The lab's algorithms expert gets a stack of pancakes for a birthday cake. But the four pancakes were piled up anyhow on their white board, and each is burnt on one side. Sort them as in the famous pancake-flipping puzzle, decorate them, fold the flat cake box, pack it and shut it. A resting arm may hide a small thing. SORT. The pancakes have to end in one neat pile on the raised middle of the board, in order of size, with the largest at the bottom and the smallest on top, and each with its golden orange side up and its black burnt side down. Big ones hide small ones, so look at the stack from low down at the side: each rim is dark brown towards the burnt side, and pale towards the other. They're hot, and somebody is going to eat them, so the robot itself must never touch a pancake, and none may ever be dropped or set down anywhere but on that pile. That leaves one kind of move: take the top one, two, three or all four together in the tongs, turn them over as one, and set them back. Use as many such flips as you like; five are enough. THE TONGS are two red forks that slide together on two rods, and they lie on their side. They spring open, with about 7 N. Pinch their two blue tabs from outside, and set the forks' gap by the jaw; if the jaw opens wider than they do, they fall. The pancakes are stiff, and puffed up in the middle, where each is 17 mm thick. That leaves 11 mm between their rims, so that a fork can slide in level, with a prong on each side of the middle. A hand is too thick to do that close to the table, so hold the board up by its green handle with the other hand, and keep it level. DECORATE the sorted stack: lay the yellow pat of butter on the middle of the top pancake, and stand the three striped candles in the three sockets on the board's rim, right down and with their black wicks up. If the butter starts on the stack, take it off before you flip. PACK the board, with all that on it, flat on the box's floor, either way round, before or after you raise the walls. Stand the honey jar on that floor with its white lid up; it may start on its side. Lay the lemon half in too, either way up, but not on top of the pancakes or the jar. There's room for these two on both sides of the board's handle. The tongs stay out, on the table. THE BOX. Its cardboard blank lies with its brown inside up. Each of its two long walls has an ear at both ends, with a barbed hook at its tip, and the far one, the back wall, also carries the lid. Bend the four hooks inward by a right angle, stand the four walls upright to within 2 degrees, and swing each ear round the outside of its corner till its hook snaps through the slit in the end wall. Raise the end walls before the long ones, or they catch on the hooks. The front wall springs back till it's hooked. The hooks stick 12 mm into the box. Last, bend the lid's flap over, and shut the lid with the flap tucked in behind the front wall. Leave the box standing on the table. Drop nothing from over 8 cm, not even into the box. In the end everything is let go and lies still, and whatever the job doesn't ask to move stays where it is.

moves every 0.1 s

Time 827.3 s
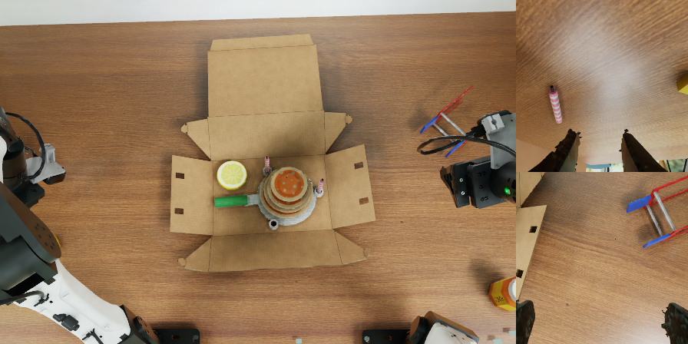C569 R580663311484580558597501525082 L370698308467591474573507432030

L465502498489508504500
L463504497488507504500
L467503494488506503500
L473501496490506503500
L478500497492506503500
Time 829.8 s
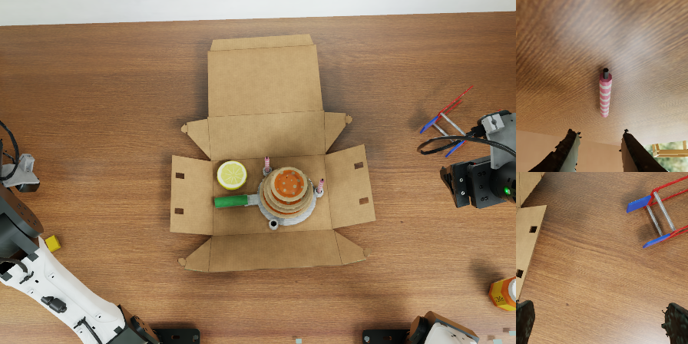C569 R580663311484580558597501525082 L351705308460584462564496423030

L502535489496499495500
L501528492498500497500
L502522496
L503519495
L504520495497500498500
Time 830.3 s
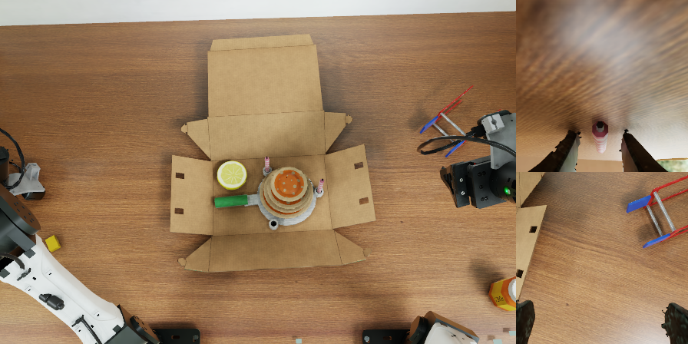C569 R580663311484580558597501525082 L350712307461584462564495423030

L505522494497500497500
L505522494497500497500
L506521493497500496500
L508521493497500495500
L508521493497500495495
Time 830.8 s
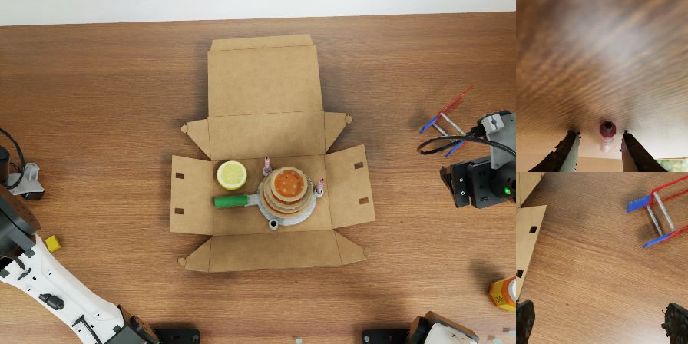C569 R580663311484580558597501525082 L349712307459583462564496423029

L508521493497500495495
L508521492496500495490
L509521492496500495490
L509521492496500494490
L510521493497500494492
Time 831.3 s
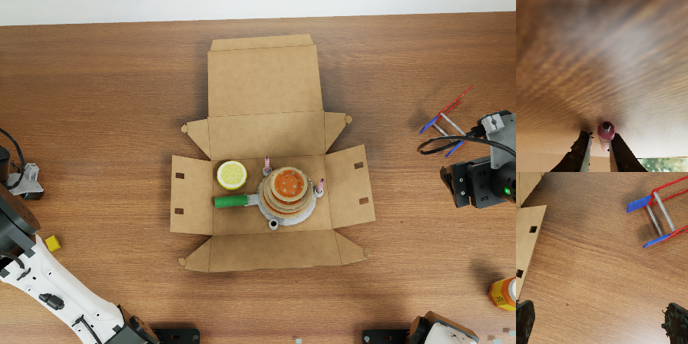C569 R580663311484580558597501525082 L349712307458583462564496423013

L510521493497500494493
L510521493497499494495
L510521494497499494495
L510521494498499494495
L509521494498499495495
L509521494498499494505
L507514497499500496500
L505507500500500498500
L505508500
L505508499
L505508500
L505508500
L505508500
L505508499
L505508500
L505508500
L505508499
L505508499
L505508499
L505508499
L505508499
L503490502502499499500
L501472504503500501500
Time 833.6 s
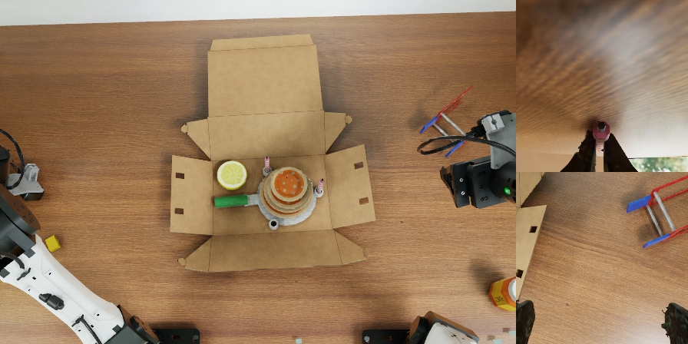C569 R580663311484580558597501525082 L349712306459583461564495423007

L500462505504499502500
L497453508506499504500
L507457509510499503500
L520463507512498501500
L526471503511498499500
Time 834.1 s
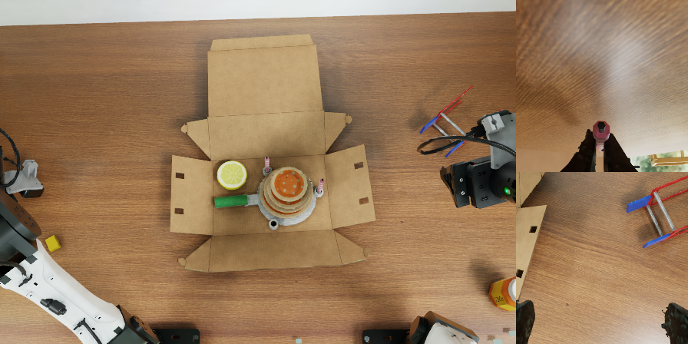C569 R580663311484580558597501525082 L354706306466587464564494424007

L534476503511498497500
L539477503513497496500
L542473503515497495500
L532473504513497498500
L533474504513497497500
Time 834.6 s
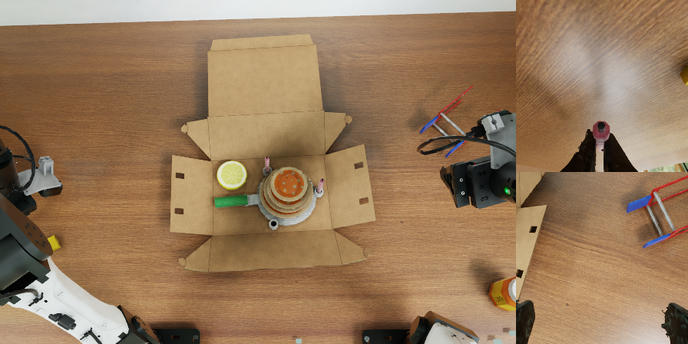C569 R580663311484580558597501525082 L368702304475593474566497425007

L537477503513496496500
L543476502514496495500
L533476504513496497500
L533477504513496496500
L537478502513496495500
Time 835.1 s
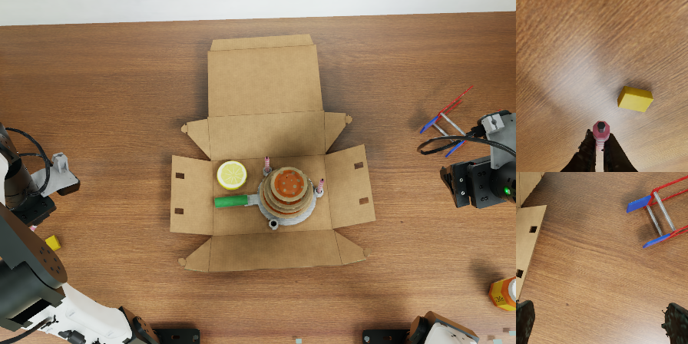C569 R580663311484580558597501525082 L383698303485598485568500427007

L543477501514496494500
L534478503512497496500
L534479503512496495500
L538481501512496494500
L544479500514496493500
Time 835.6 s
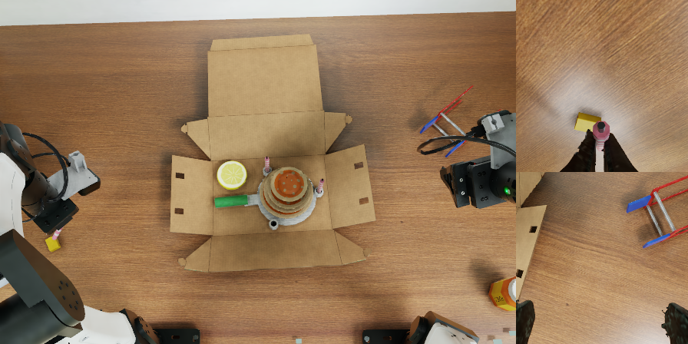C569 R580663311484580558597501525082 L397694302495600498570502429007

L534480502512496495500
L535480503513496494500
L539482502513496493500
L545481502514496492500
L534482503512496494500
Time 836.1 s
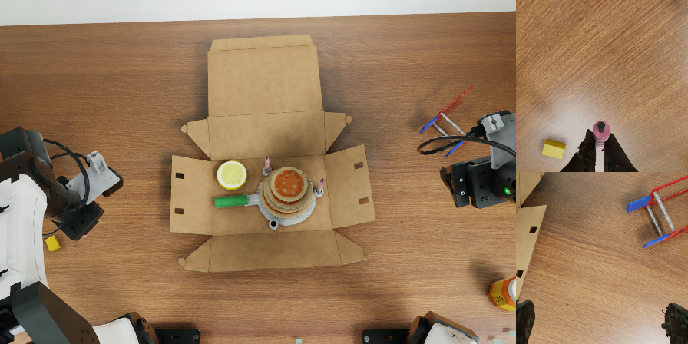C569 R580663311484580558597501525082 L412690301505599512572505431007

L534484502512495493500
L538485500512495492500
L544483500514495491500
L534484503513495493500
L535486502512495492500
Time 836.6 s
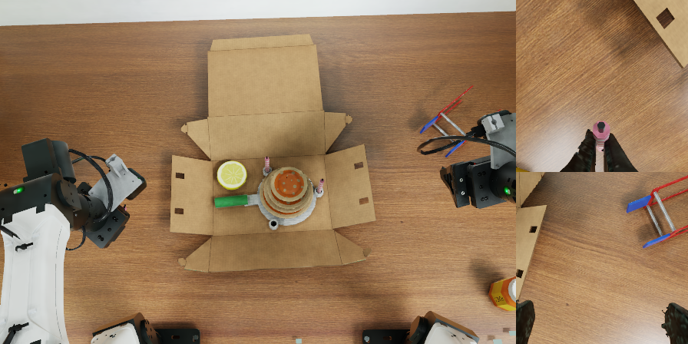C569 R580663311484580558597501525082 L426688300514596524575505434007

L538488501512495491500
L544487500514495490500
L534487501511494492500
L534490500511493492500
L537493501512492492500
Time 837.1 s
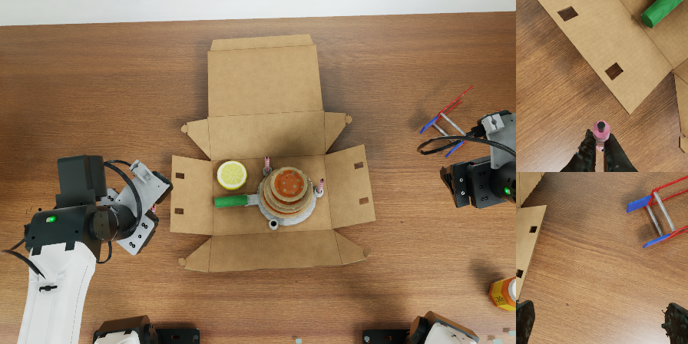C569 R580663311484580558597501525082 L442687299523590538576508436007

L540493498513492492500
L539494498512491490500
L537496499511490490500
L530497499509489492500
L529499499510488492500
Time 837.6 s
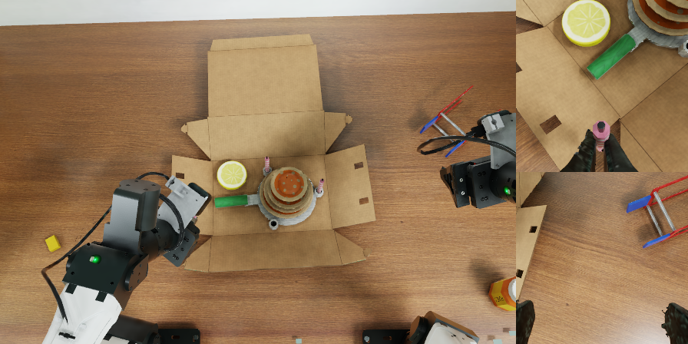C569 R580663311484580558597501525082 L461689298534579551577508437007

L529500501511488491500
L522500501509488493500
L519502502509487493500
L519501505510487493500
L517502504510488494500
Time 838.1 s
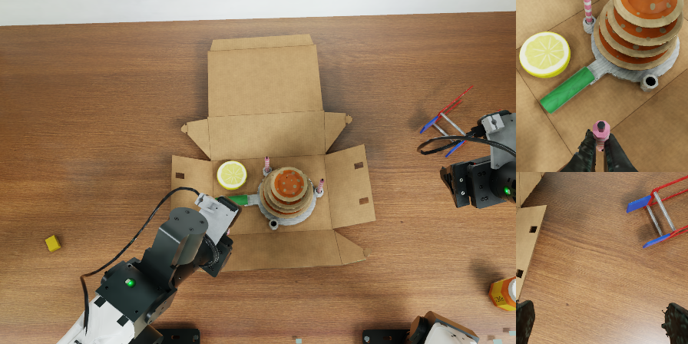C569 R580663311484580558597501525082 L475693296541568561580506440007

L507499506507488496500
L504499506507489497500
L504499507507490497500
L505499505507492497500
L503498505506492498500
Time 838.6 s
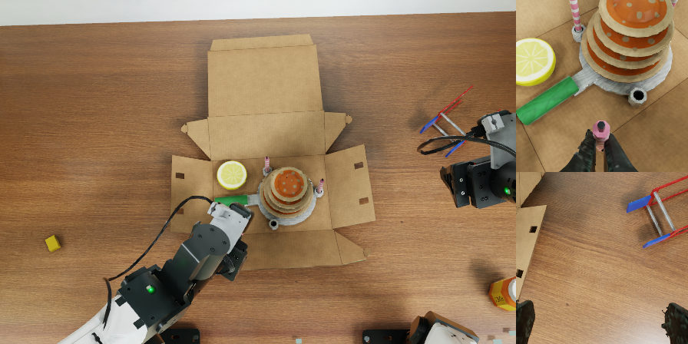C569 R580663311484580558597501525082 L481697296540563566583506444007

L502496506506493498500
L502495506506493497500
L500494506506493498500
L498493505505494499500
L497492506504494499500
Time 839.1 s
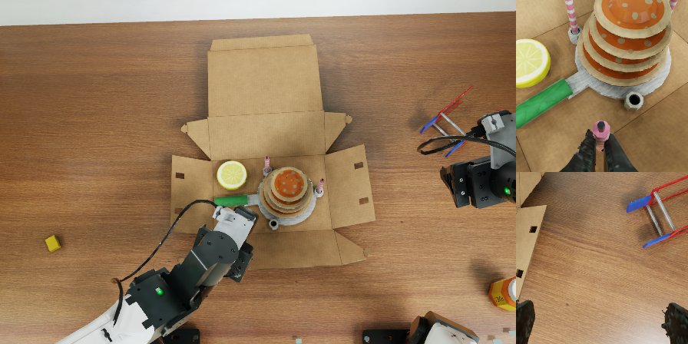C569 R580663311484580558597501525082 L482698296539561568584506446007

L499488507504496498500
L501485507504497498500
L501484507505497497500
L501484507505497497500
L501484507505497497500
L501484507505497497500
L501484507504497497500
L501484507504497497500
L501484507505497497500
L501484507505497497500
L501484507505497497500
L501484507505497497500
L501484507505497497500
L501484507504497497500
L501484507505497497500
L512484510504497497500
L522484513504497498500
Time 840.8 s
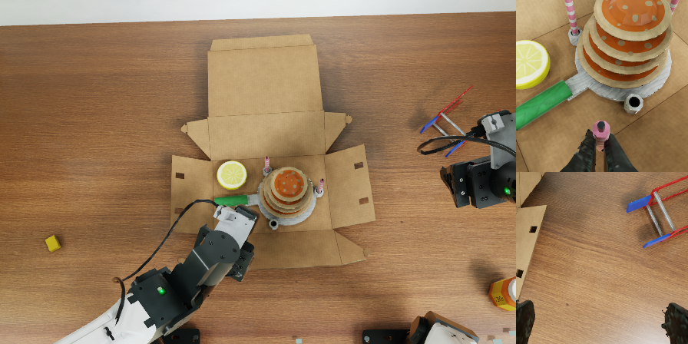C569 R580663311484580558597501525082 L484698297540561569584506446007

L521484513504497498500
L518484512504496498500
L517482512504495497500
L519482513504496497500
L517483512504496497500
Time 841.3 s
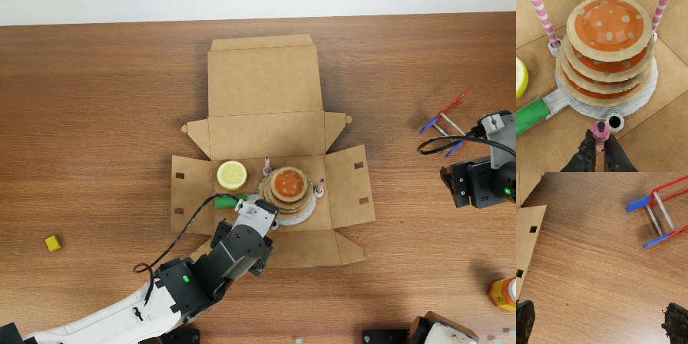C569 R580663311484580558597501525082 L491698299538563568584507446007

L513483511505496497500
L511485510505496497500
L510488509505496497500
L510490509504497497500
L510490509504497497500
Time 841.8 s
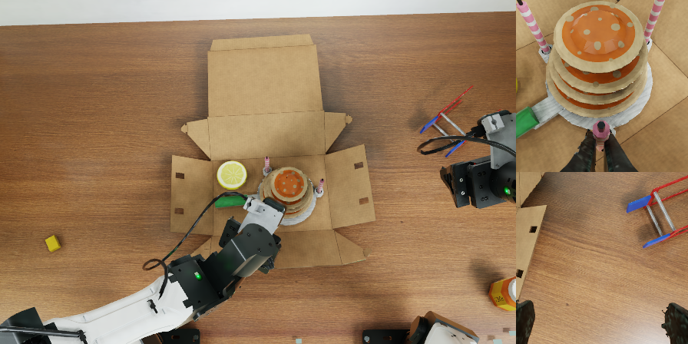C569 R580663311484580558597501525082 L494699300538562568584507446007

L508489508504497497500
L507487507504497497500
L505487506503497498500
L505487506503497498500
L505487506503497498500
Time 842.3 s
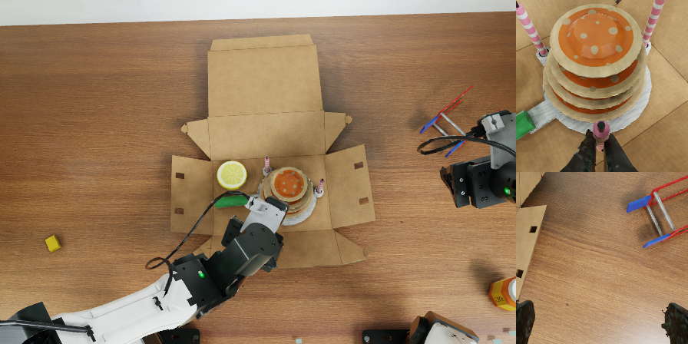C569 R580663311484580558597501525082 L495700300538562569584507447007

L504487506504497498500
L504487506504498498500
L503487506503498498500
L503487506503498498500
L504487506503497498500
L504487506503497498500
L504487506504498498500
L503487506504498498500
L503487505503498498500
L503487505503498498500
L503487505504498498500
L503487506504498498500
L503487505503498498500
L503487505503498498500
L503487505504498498500
L503487506504498498500
L503487506503498498500
L503487505503498498500
L503487506504497498500
L504487505504497498500
L505488505504498498500
L505488505503498498500
L504488505503497498500
L504487505503497498500
L504487505503497498500
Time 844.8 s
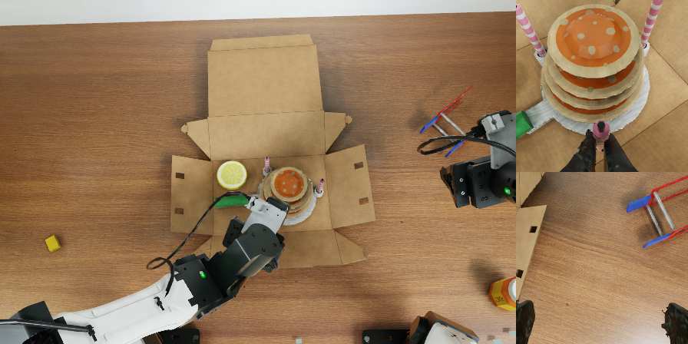C569 R580663311484580558597501525082 L495700300538562569585507447007

L504487506504498498500
L504487506504498498500
L504488506504498498500
L504488505503497498500
L503488505503497498500
L503487506503498498500
L503487506504498498500
L503487506504498498500
L503488506503497498500
L503488505503497498500
L503487506504498498500
L503487506504498498500
L503488506503498498500
L503488505503498498500
L503488506503498498500
L503488506504497498500
L503487505504498498500
L503488505503498498500
L503488505503498498500
L503487506504498498500
L504487506504497498500
L503487506503498498500
L503487506503497498500
L504487506504498498500
L504487506504498498500
L503487506504498498500
L503487506503497498500
L503487506503497498500
L504487506504498498500
L504487506504498498500
L503487506504498498500
L503487506503498498500
L503487506503497498500
L504487506504497498500
L504487506504498498500
L503487506504498498500
L503487506503498498500
L504487506503498498500
L504487506503498498500
L504487506503498498500
L504487506503498498500
L504487506504498498500
L504487506504498498500
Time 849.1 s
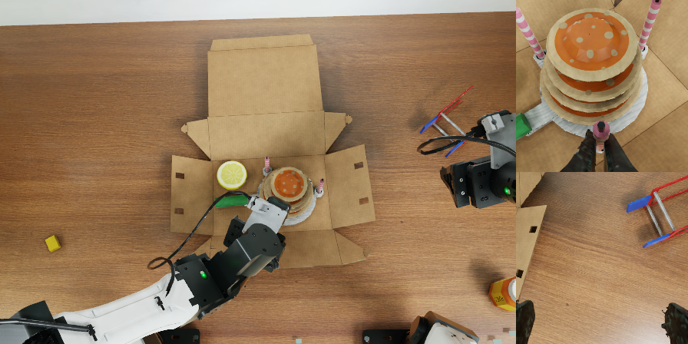C569 R580663311484580558597501525082 L496699300539561569585506447007

L502489505503498499500
L502489505503498499500
L502489505503498499500
L502490504503498499500
L501491504503498499500
L501491504503498499500
L501491504503498499500
L501491504503498499500
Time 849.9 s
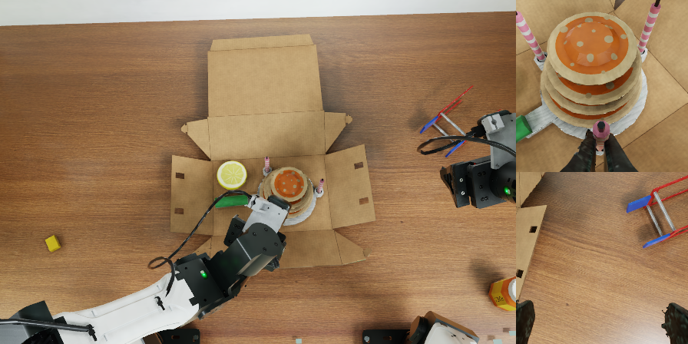C569 R580663311484580558597501525082 L496699301538561570585506448007

L501491504503498499500
L502491503502498499500
L502493502
L501496501
L500498500
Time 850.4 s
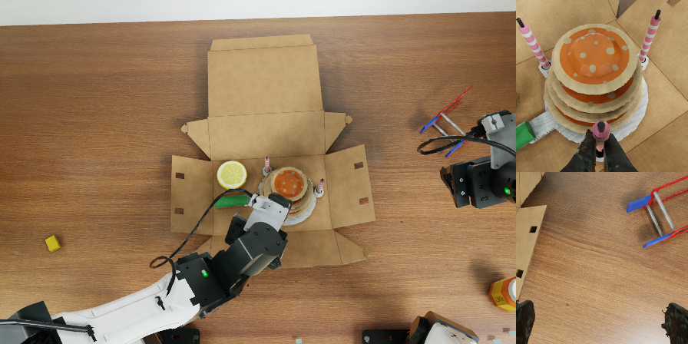C569 R580663311484580558597501525082 L497697302538559571586507449007

hold
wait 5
L500503500500500501500
L499506500499500502500
L498509499498500502500
L498512499498500503500
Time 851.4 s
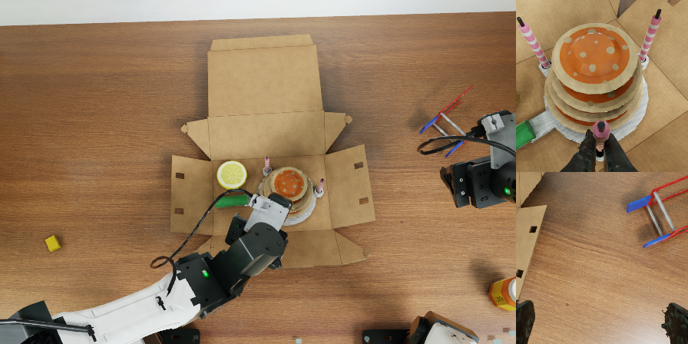C569 R580663311484580558597501525082 L497697301537560571586507449007

L498514499497500504500
L498515499497500504500
L498513499497500504500
L498510499498500503500
L499507499
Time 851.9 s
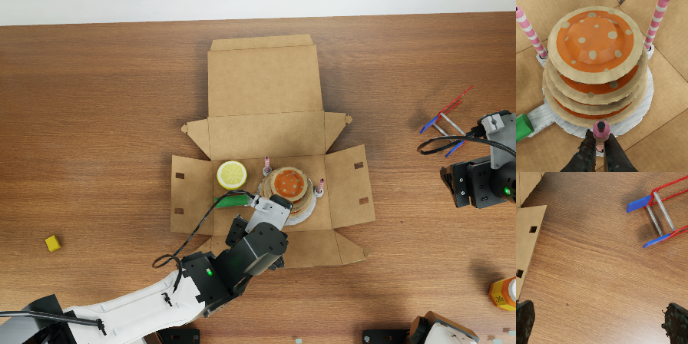C569 R580663311484580558597501525082 L496700301535562570586509449007

L499506500
L499506500
L499506499
L499506499
L499506499
L499506499
L499506500
L499505499
L499504499
L499503499
L499503499
L499503499
L499503499
L499503499
L499503499
L499503499
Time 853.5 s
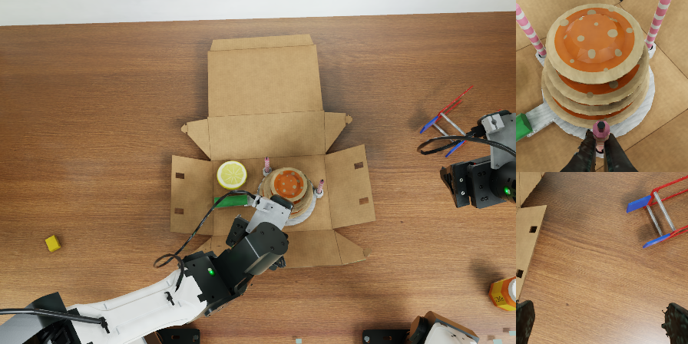C569 R580663311484580558597501525082 L496701301534563570586510449007

L499503499
L499502500
L499502500
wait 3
L500500500
L501499501
L501499501500500500514
L501499501500500500514
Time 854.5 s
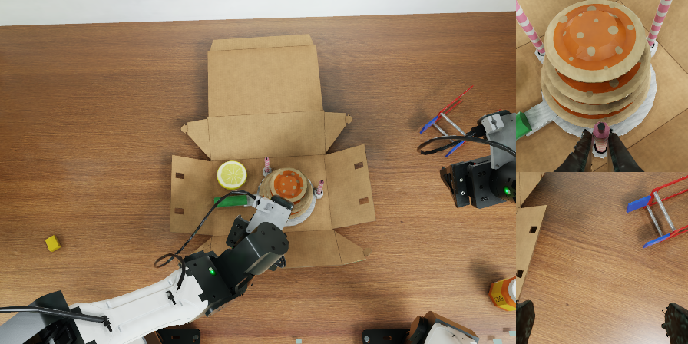C569 R580663311484580558597501525082 L496702301534564569586510449016

L501498501500500499509
L501497501
L501497501
L501497501
L501482499501499499500
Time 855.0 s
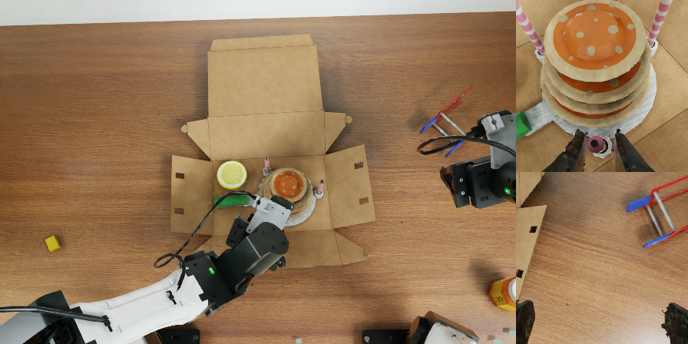C569 R580663311484580558597501525082 L496702301533565569585511449020

L500466497502499498500
L501454495504499495500
L501451496505499493500
L499456495504499495500
L498458496503498497500
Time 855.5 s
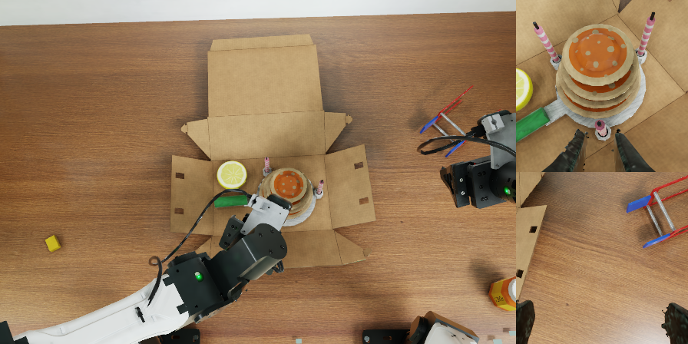C569 R580663311484580558597501525082 L494689297533565569585511449020

L488475498500496497524
L476494498497493497524
L470508497495493499511
L463514497494491499500
L458516495492490499500
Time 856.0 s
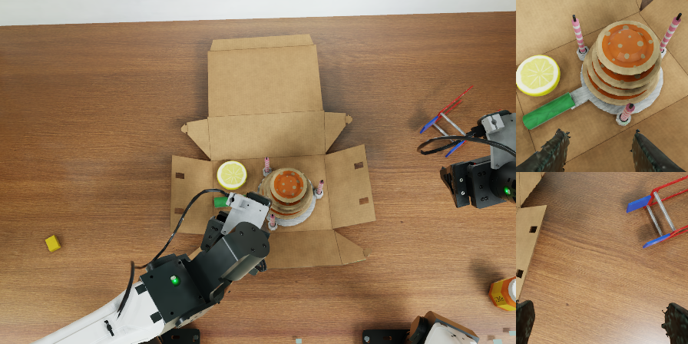C569 R580663311484580558597501525082 L485686296527567569589509456044

L455514495492488498500
L471509496494492498500
L472511496494493498500
L466513495493492499500
L457514494493490499500
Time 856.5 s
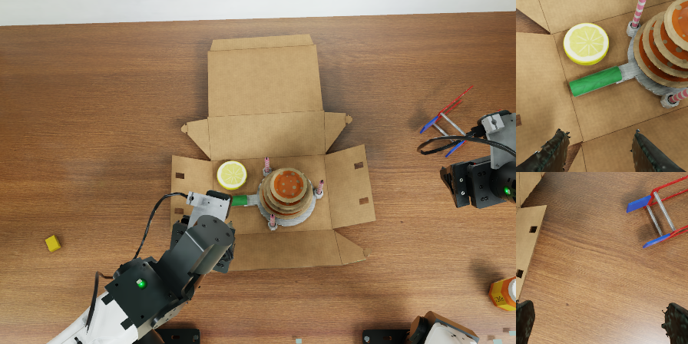C569 R580663311484580558597501525082 L470688295517572568595505470044

L472511494495494499500
L473512493494495499500
L467514493493494499500
L465514493493494499500
L466513493493495499500
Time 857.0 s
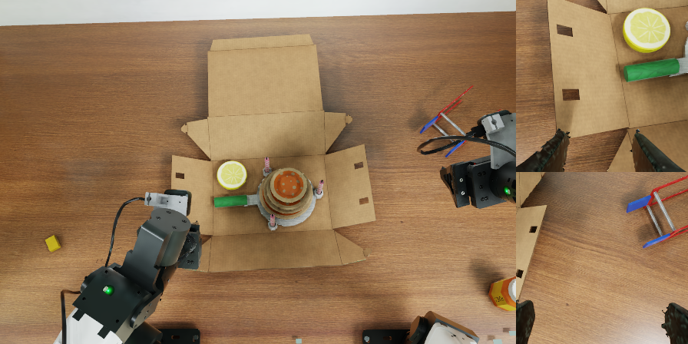C569 R580663311484580558597501525082 L455690295507575566599502487044

L466514492492495499500
L476513493494498499500
L477508495495499498500
L472505497495498498500
L466503498496496498500
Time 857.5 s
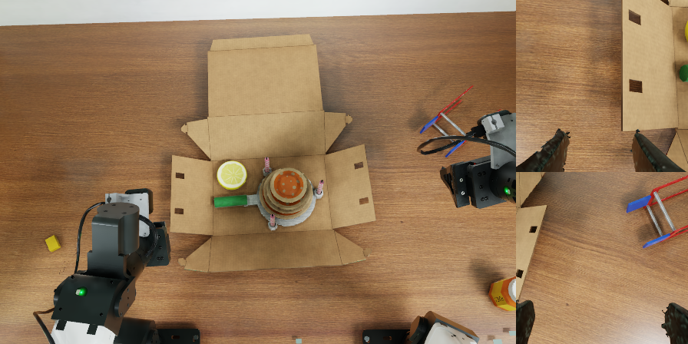C569 R580663311484580558597501525082 L440692293498580561600500503044

L466501500496497498500
L480499501
L480498503499501499500
L474499504499499499500
L472499504499498499500
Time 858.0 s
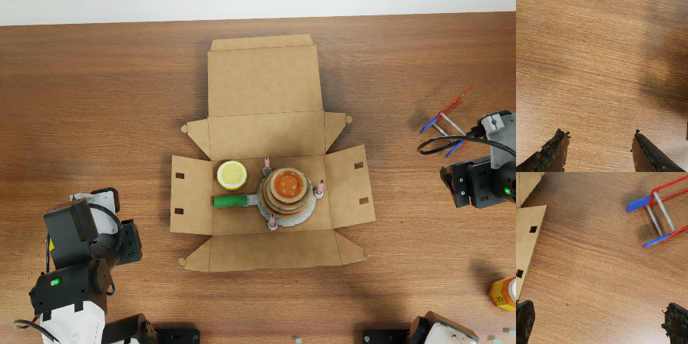C569 R580663311484580558597501525082 L427694292492584554599499515044

L470500505499498499500
L467499505499497500500
L462500505499495500500
L473498504
L473499503499498500500
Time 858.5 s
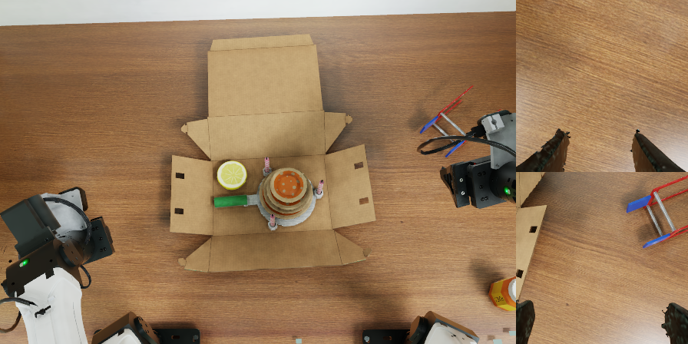C569 R580663311484580558597501525082 L413697292488588545596499527044

L468499504499496501500
L460501504498494501500
L468500502499495501500
L466500500498495501500
L462501500497493502500
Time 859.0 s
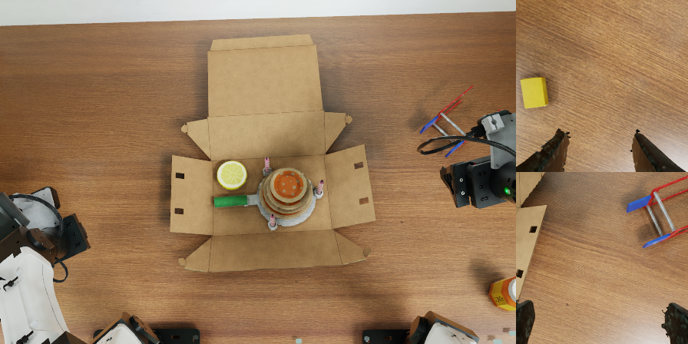C569 R580663311484580558597501525082 L400699292485591539593499537044

L459503500496492502500
L466502498496494502500
L470501498497494502500
L473500499498495503500
L476500499499495502500
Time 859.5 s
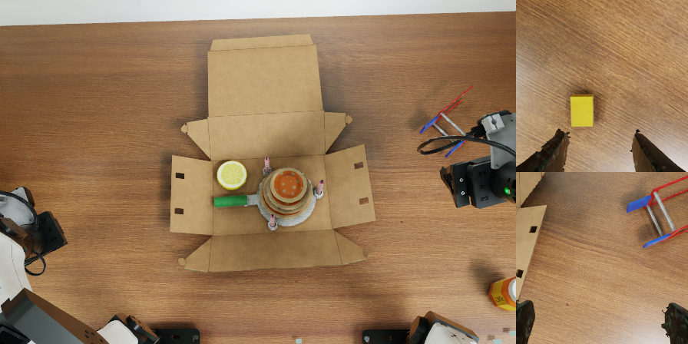C569 R580663311484580558597501525082 L389701292482593532589502546044

L479499498499496502500
L482499499499496502500
L484498500500497502500
L488498500
L491497500
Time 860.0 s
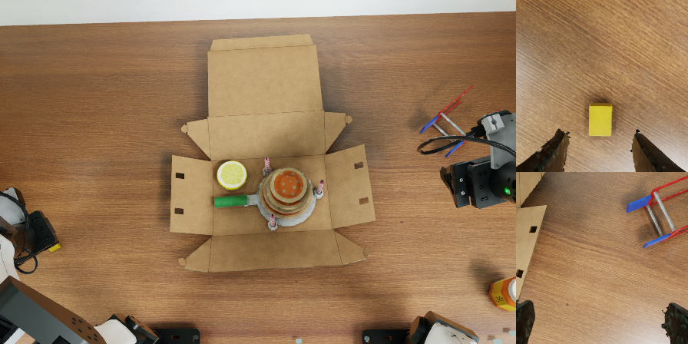C569 R580663311484580558597501525082 L386702291481594529587502549044

L495499500
L498500500501500500500
L501502499
L503503499
L503504498
L502504498
L502504497
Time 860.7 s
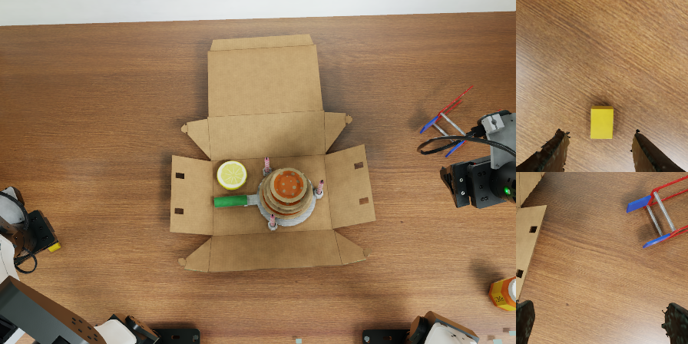C569 R580663311484580558597501525082 L385702292480593530587503549044

L502504497
L502504497
L502504497
L502504497
L502504497
L503504497
L502502498
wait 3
L500507500
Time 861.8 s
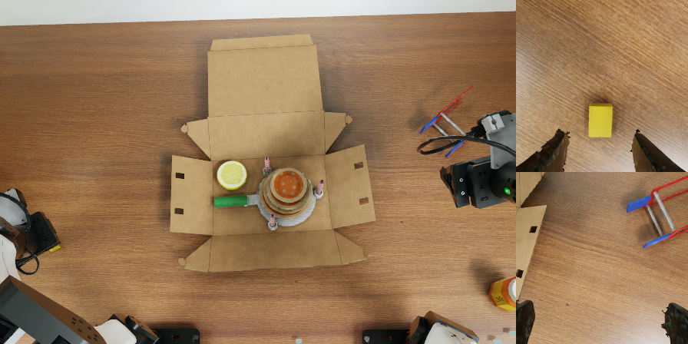C569 R580663311484580558597501525082 L386703291480593530587503549044

L499514501
L500518500
L502516499
L502514499
L501512499
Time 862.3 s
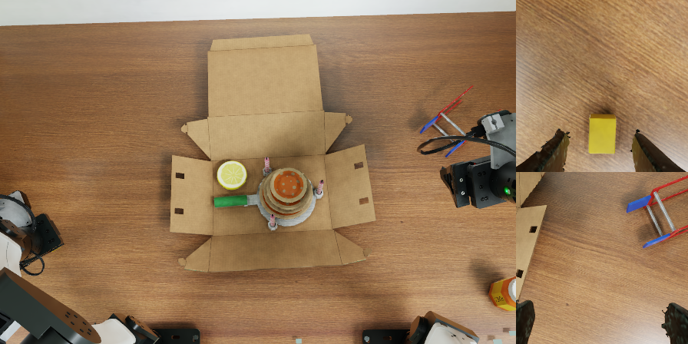C569 R580663311484580558597501525082 L385708292479593531587503549044

L501512499
L502510498
L502510499
L502510499
L502511498
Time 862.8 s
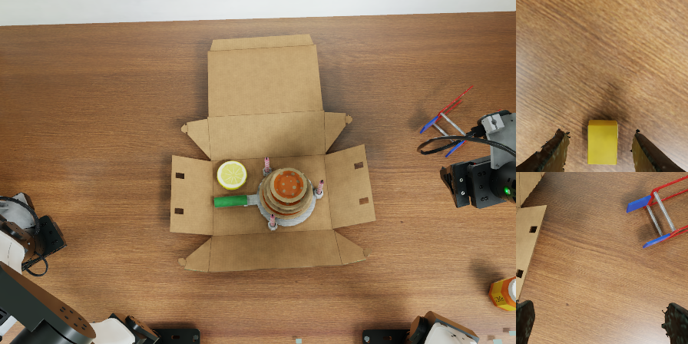C569 R580663311484580558597501525082 L385711292479593531587503549044

L502509498
L502506498
L501504499
L501504499
L501504499
L501503499
L501503499
L501503499
L501504499
L501504499
L501503499
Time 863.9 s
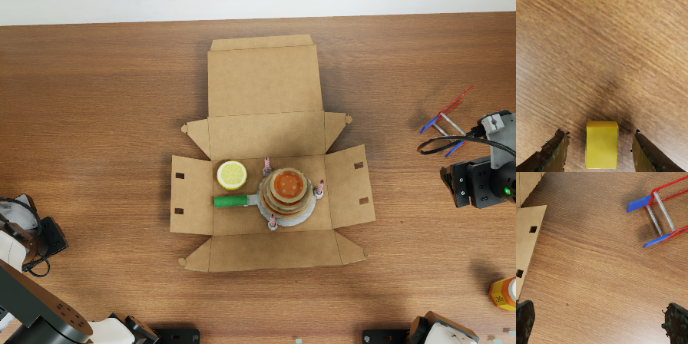C569 R580663311484580558597501525082 L385712292480593530587503549044

L501502500
L501502500
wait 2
L501501499500501499495
L500501499500500499495
L501501500500501500494
L501500500500501500494
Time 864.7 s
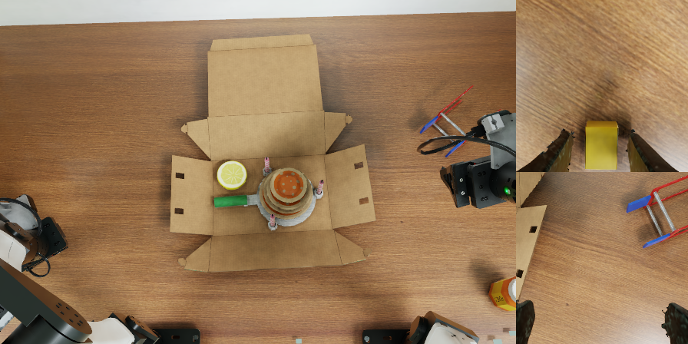C569 R580663311484580558597501525082 L385713291480593530587503549037

L501500500500501500494
L500500500500501500494
L500500500500501500494
L501500500500501500494
L500500500500501500494
